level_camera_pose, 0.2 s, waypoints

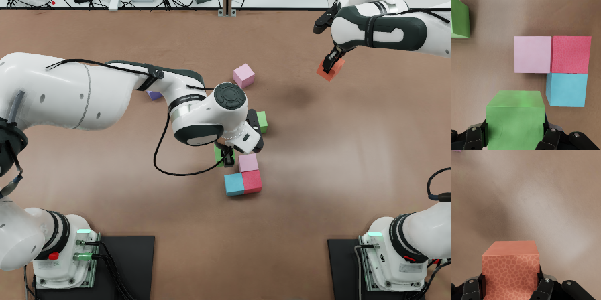R 367 847 647, -1 100 -2, 69 2 73, 57. L -4 892 336, -3 100 -1, 15 0 -99, 59. Camera 1022, 0 93 36, 100 0 0
R592712412499600498569502573057 L499723334497600499515500401059

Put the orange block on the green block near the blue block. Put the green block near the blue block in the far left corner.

R592710411500600500569500572017 L501726335500600500515500401018
